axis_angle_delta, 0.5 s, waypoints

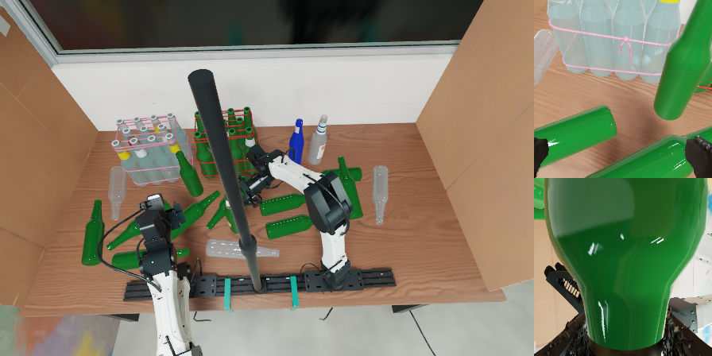R 223 87 214, -49 79 -36, -85 -53 0, 39. L 215 319 211, 86 28 -43, 30 -95 -1, 90. Camera -200 -23 1008, 55 -1 -84, -4 -100 -1

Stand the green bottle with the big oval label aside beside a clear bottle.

right position: -0.1 0.1 0.3; rotation: 0.43 0.75 0.49 1.1; gripper: 0.0
left position: 0.0 0.0 0.0; rotation: -0.85 -0.20 -0.49 0.2; gripper: 9.1
